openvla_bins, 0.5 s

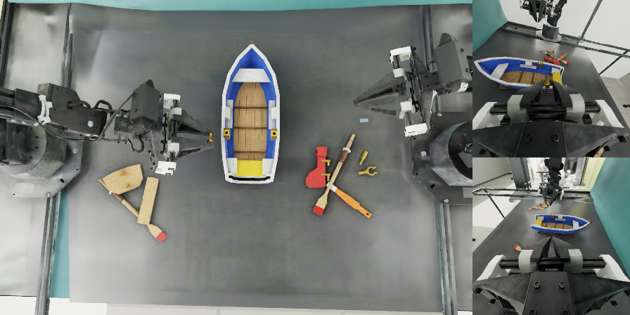R 228 -101 663, -92 17 34, -12 -98 17, 2. L -57 -36 710, 95 12 30, 0 94 -35, 19. Camera 816, -3 -18 -98

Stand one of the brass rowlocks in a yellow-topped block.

128 128 128 128 128 128 9 143 117 131 145 152 130 0
